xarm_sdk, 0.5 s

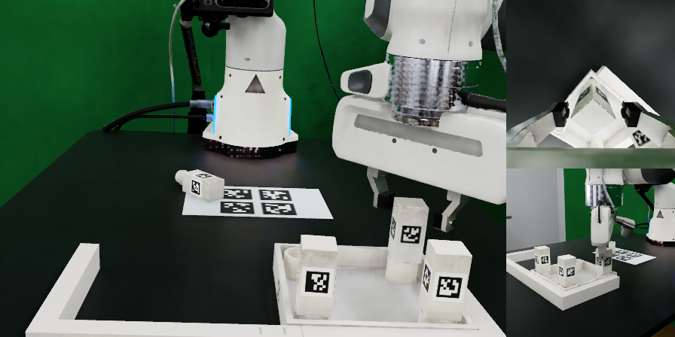R 543 119 89, -2 2 -100, 79 61 0, 58. Camera 1087 -109 289, -95 10 -28, 9 99 5
arm.set_servo_cartesian([542.8, 118.9, 89.4, -179.8, -1.5, 127.5])
arm.set_gripper_position(616)

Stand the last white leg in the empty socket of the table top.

arm.set_servo_cartesian([501.8, 88.0, 136.1, -180.0, -10.7, 146.5])
arm.set_gripper_position(625)
